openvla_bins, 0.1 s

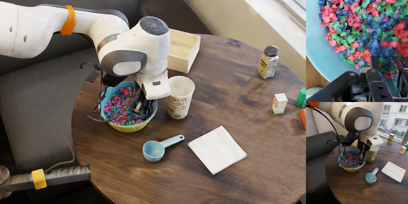R -24 36 1328, -8 63 77, 47 -66 59, 19. Camera 1066, 0 -67 -75

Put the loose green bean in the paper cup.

128 128 128 128 128 128 0
